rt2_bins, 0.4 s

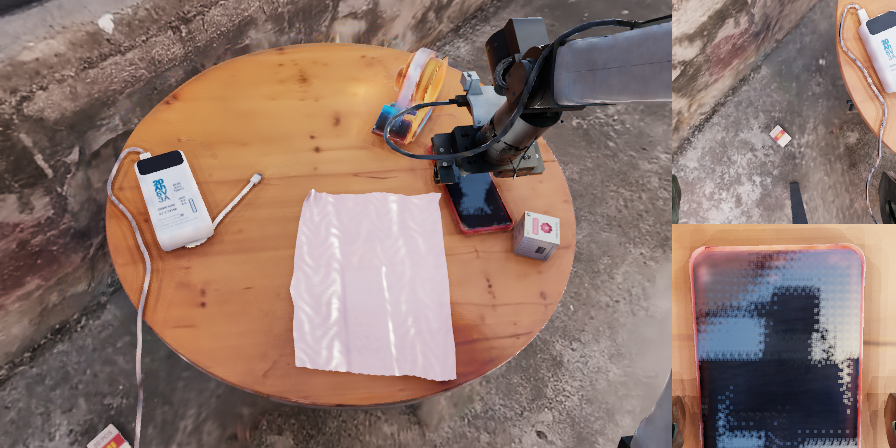R 448 -295 23, 33 3 -94, 7 -100 -1, 97. L 272 348 319, 47 -2 -88, -3 -100 0, 98. Camera 6 -31 529, 58 -9 -81, -10 -99 5

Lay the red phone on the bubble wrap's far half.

0 128 128 128 128 128 128 0 128 128 128 128 128 128 0
